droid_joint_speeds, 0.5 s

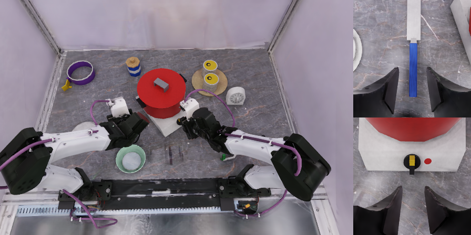R joints 42 74 26 10 6 4, 250 -99 69, 65 46 -61, 58 -82 -1, 34. L joints -50 81 38 -22 -51 -56, 258 170 77, 77 27 -58, 32 -95 -1, 44. Camera -150 -31 903, 47 -2 -88, -2 -100 1

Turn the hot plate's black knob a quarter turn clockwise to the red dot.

[-0.01, 0.30, 0.09, 0.20, -0.01, -0.02, 0.61, 0.00, 0.00, 0.00, 0.00, 0.00, 0.00, 0.48]
